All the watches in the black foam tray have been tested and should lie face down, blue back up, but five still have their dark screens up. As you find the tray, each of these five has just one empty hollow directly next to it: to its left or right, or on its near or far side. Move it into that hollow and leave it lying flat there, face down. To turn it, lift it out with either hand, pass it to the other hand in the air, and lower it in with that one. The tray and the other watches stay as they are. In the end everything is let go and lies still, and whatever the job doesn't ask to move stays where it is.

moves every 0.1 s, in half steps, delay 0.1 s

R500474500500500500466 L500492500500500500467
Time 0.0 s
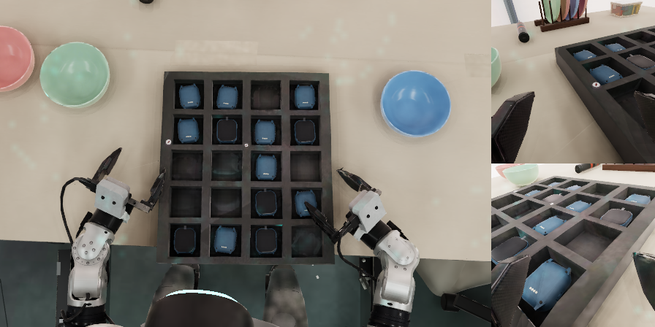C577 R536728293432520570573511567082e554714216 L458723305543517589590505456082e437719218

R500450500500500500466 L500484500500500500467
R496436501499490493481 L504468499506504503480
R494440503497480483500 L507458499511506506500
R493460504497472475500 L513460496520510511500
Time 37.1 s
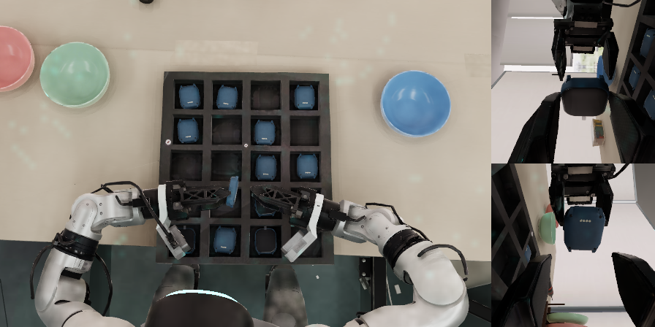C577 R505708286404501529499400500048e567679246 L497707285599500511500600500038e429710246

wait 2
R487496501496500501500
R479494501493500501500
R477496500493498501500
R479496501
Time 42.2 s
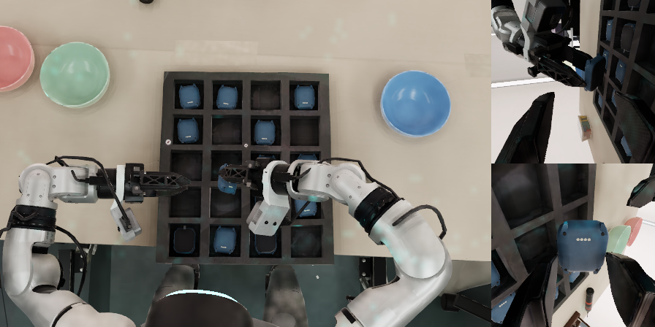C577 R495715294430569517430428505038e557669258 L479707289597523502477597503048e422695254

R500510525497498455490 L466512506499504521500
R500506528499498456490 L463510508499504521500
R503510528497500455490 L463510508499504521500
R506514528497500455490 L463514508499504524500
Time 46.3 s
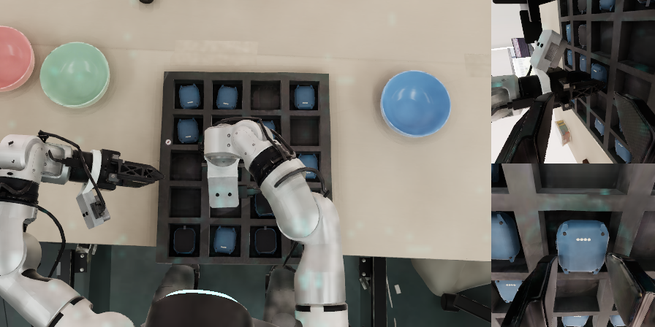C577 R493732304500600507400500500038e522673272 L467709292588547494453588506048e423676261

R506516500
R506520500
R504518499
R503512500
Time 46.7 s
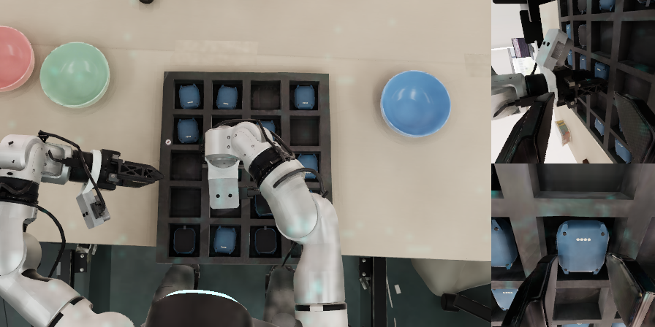C577 R493735304500600507400500500038e522674272 L467709292588547494453588506048e423676261

R504506501
R504506501
R504506499
R504506499
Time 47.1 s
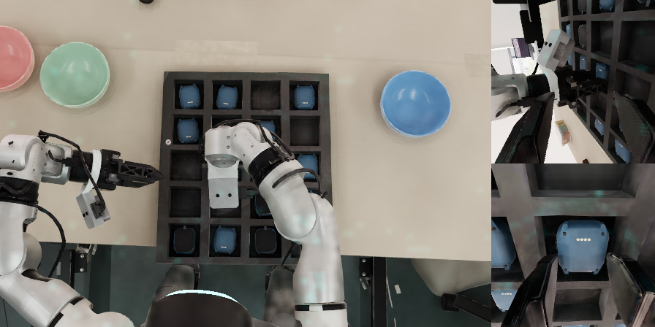C577 R493735304500600508400500500038e521674272 L467709292588547494453588506048e423676261

R503504497
hold
hold
hold
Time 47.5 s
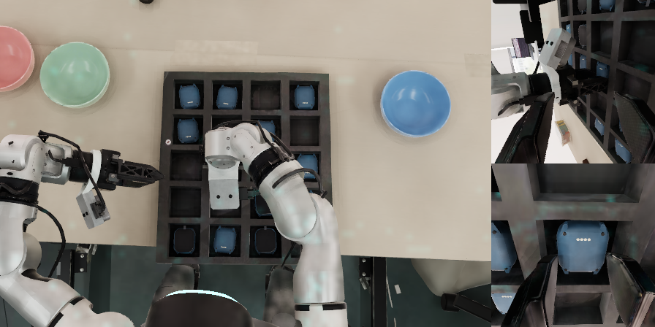C577 R493735304500600507400500500038e521675272 L467709292588547494453588506048e423676261

hold
R501500501501500501514
R501500501500500500505
hold
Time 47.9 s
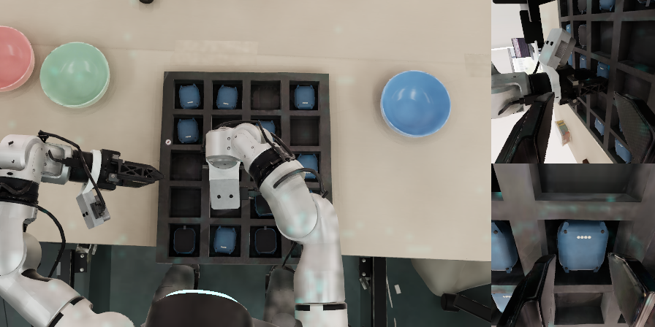C577 R494735304500600507400500500041e522675272 L467709292588547494453588506048e423676261

hold
R500496500
R500490500
R499474501
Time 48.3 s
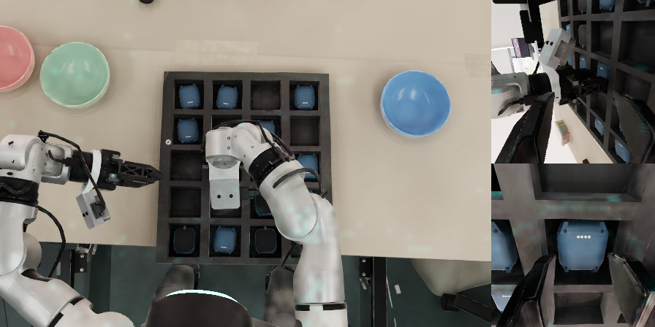C577 R494735304500600507400500500041e522674272 L467709292588547494453588506048e423676261

R499458501
R511438486
R521428465496498504500
R535452445492498503507
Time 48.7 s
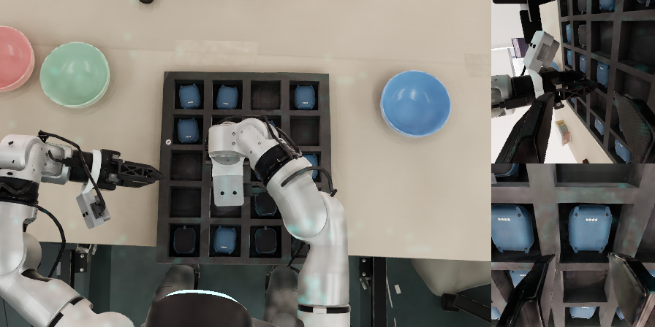C577 R497727304502600509400502502041e526670271 L467709292588547494453588506048e423676261

R534482432489496503507
R535496436489496503500
R523498452492496503500
R516506462494496503500
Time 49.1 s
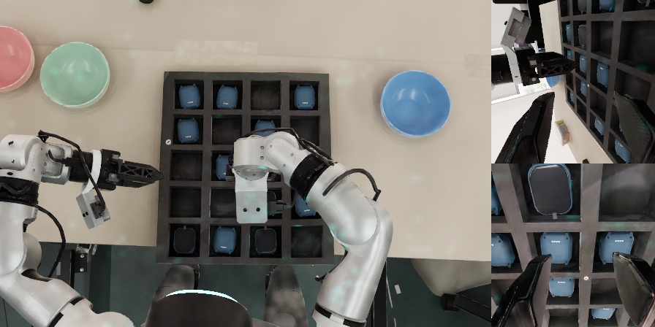C577 R506723295502600504400502502048e538663269 L467709292588547494453588506048e423676261

R510512470497496503500
R513514476
R511516480497496500500
R509512483e516514496
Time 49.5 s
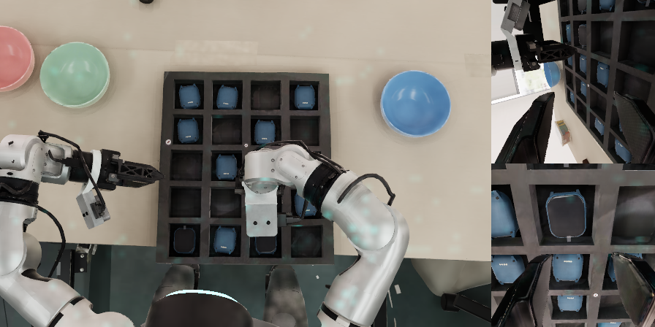C577 R509726289501600501400501501048e544663267 L467709292588547494453588506048e423676261

R507510487e514514497
R504506490
R503504492500498503500
R503506489
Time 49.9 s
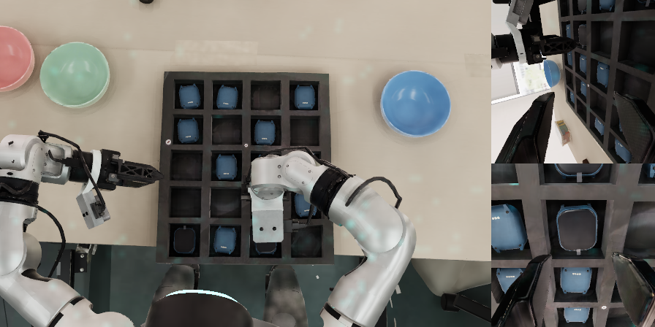C577 R511728287501600500400501501048e546665266 L467709292588547494453588506048e423676261

R500504492
R497502494
R497500497
hold
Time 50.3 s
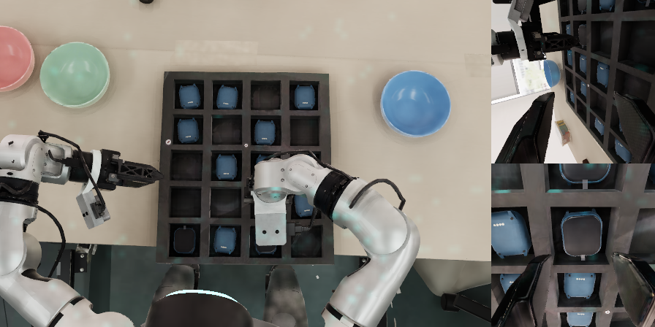C577 R512728286501600500400501501048e547665266 L467709292588547494453588506048e423676261

R496500499
R496500499
R496500499
R496498499
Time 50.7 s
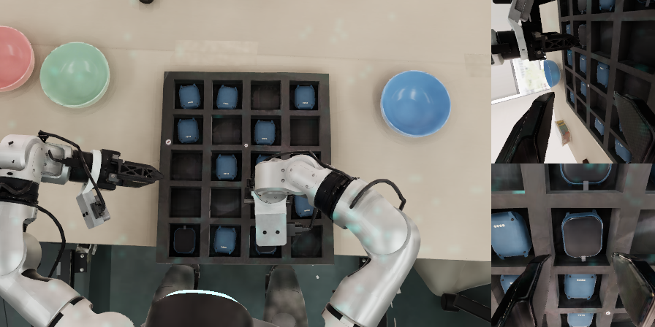C577 R512729286501600500400501501048e547665265 L467709292588547494453588506048e423676261

hold
hold
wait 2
R500506500500498500495
R500512500500496500495
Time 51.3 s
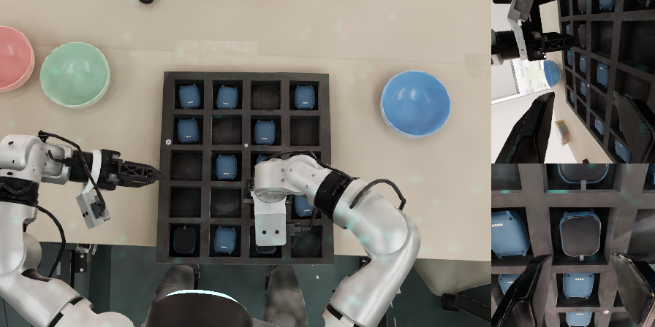C577 R512728286500600500400500501047e547665266 L467709292588547494453588506048e423676261

R501512501
R501512501
R503512503
R501516501
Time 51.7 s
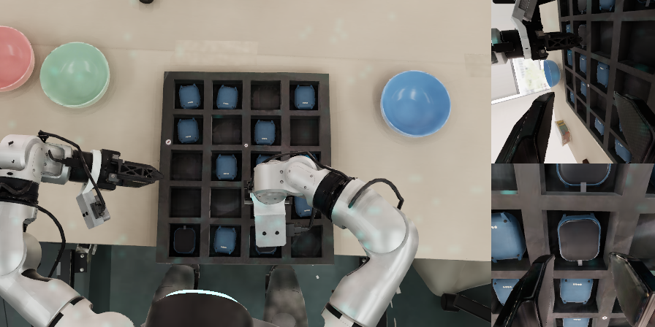C577 R511730286500600500400500499044e547666266 L467709292588547494453588506048e423676261

R503516503
R503512503
R503512503
R504516501
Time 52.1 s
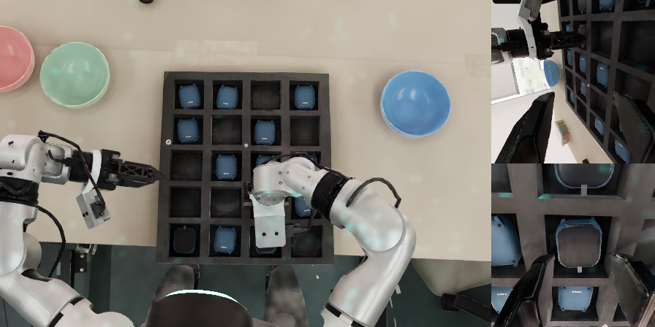C577 R511733286500600499400499498044e547668266 L467709292588547494453588506048e423676261

R504514501
R503508503
R501504501
hold
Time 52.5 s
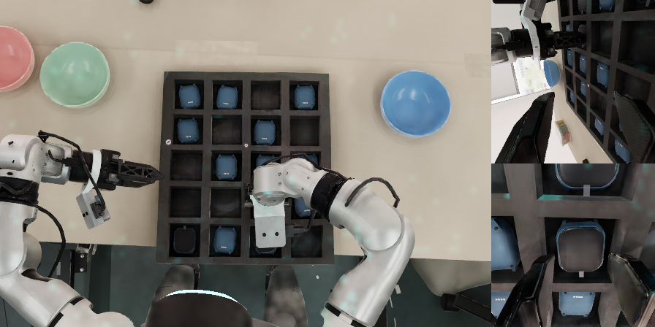C577 R511734286500600500400500498043e546668267 L467709292588547494453588506048e423676261

hold
hold
R501500501499502499495
R500498500499500499495
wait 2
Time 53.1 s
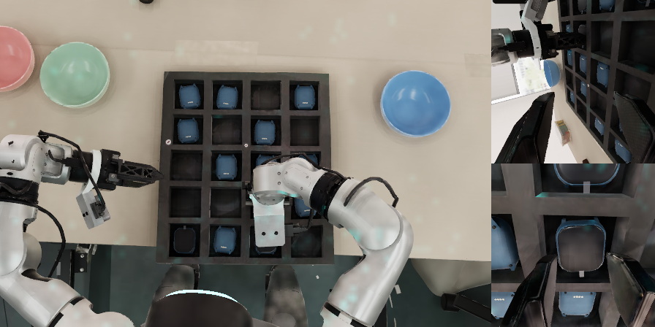C577 R511735287500600500400500499039e546669267 L467709292588547494453588506048e423676261

R501504499
R501510499
R500512500
R501510499
R501506499
hold
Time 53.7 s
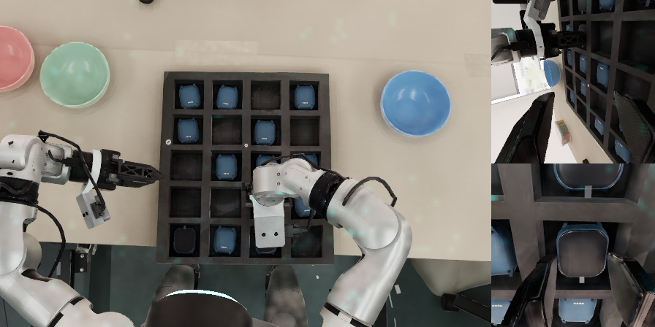C577 R512736286500600499400500498039e546669267 L467709292588547494453588506048e423676261

hold
R501502501500500500487
R501502501500500500487
R501500501500500500488
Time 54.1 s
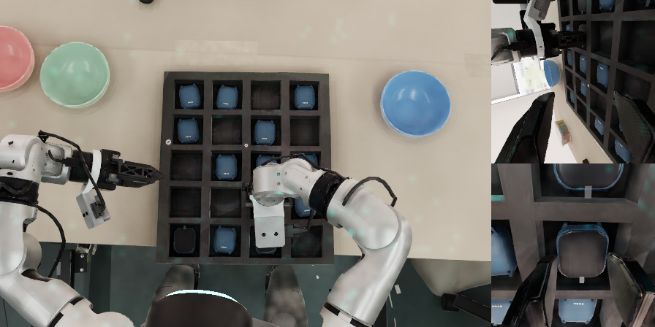C577 R511736286500600499400500498038e546669267 L467709292588547494453588506048e423676261

R501500501500502500488
R501500501500502500488
R501496501 L501500499
R500490500 L504500499501502499500
R500474500 L510498496500502494500
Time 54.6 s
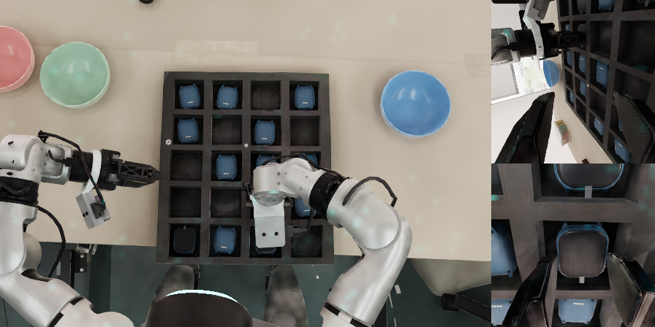C577 R512736286500600499400500498038e546669267 L467709292588547494453588506048e423677260

R500458500 L514500494499502490500
R494434497 L520500494499502487500
R492420494499498504490 L523500494499502487500e500496500
R490432493497498506490 L520498494499502490500e500492500
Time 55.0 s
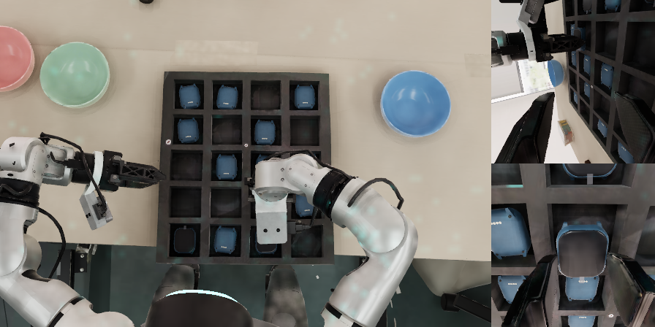C577 R513728288501600501400501501038e547666266 L469709292590543494457590506048e422677260

R486452491499498521490 L520500492497502489500
R482462493500498537490 L520502492496500487500
R476466496501498547490 L523500492497500486500
R472472494501496549490 L524500490497502486500
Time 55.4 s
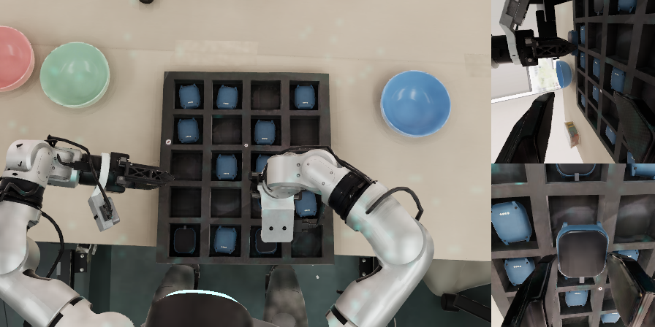C577 R512720287488599501401488502038e551662262 L472708291593537494463593505048e422677260

R473476496503496548490 L527500490499502484500
R476476499503498548490 L527498490499502484500
R476476499503498548490e530528479 L528496492499502484500
R476476501504500550490e527530479 L528496492497502483500
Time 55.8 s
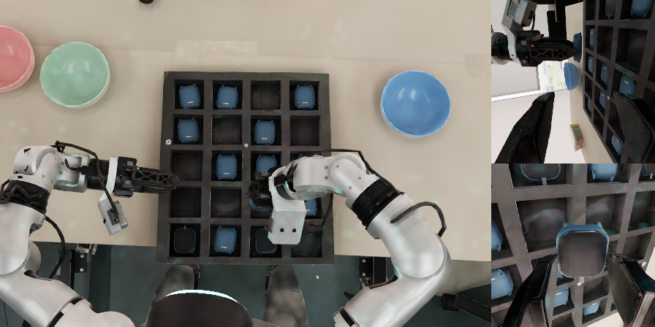C577 R508718287461592501408461503038e557665258 L476709290595529493471596504048e422679260

R476472504507498550490 L528496492497502483500
R476468504507498550490 L527496493499502484500
R477472503507500550490 L527494493499502484500
R479472501507500550490 L527496493497502483500
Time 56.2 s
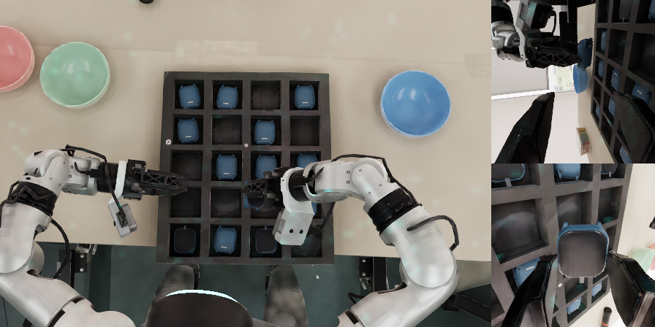C577 R505716287436577503423436504038e561670255 L480708289597521492479598503048e423681260

R480472503507500550490 L527496490497502483500
R480472503506500548490 L527494490499502482500
R480472503506500548490 L525494492500502483500
R482472501507500550490 L527494493499502482500
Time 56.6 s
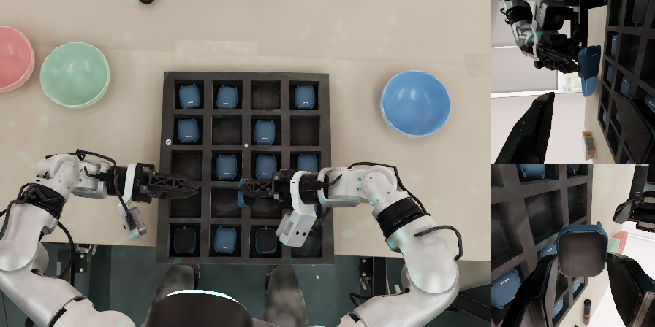C577 R503714287417555506445417504038e563675252 L484708287599513492487599502048e423684260

R487476501506500534490 L518494493499502487500
R487476501504500533490 L517494494499502490500e504502504
R484476501504500538490 L517494494499502490500
R489482500503500531490 L516498493497502492500
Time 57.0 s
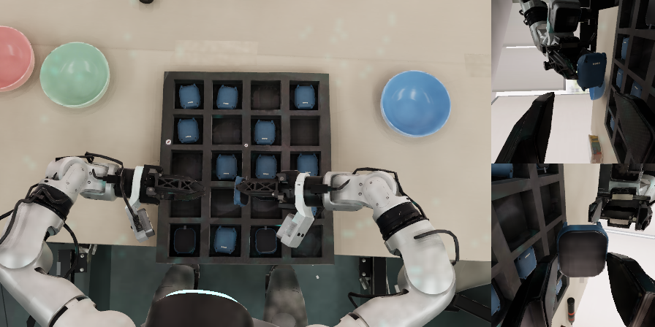C577 R500712287407535508465407502038e563680252 L487708287599507491494600502048e424685261

R490478501504500533490 L514496492499502490500
R486474503504500541490 L514498492497502492500
R487478501504502544490e489546497 L513498493497502492500
R490478504506502540490e489542497 L511498494499502493500
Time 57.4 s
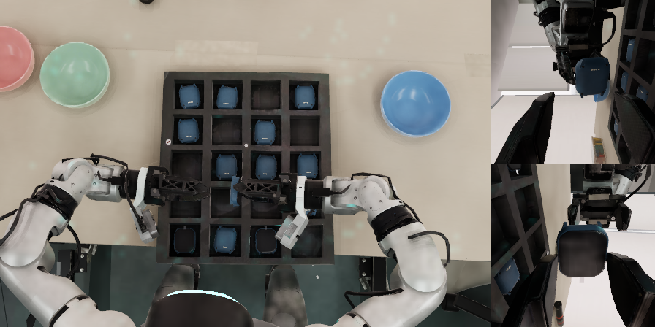C577 R498711287401515509485401502038e562686252 L489708286600503491497600501048e425686261

R496478504506502525490 L506498494
R497480503506500511490 L504498496
R500486500 L503500494
R499486499 L503500494
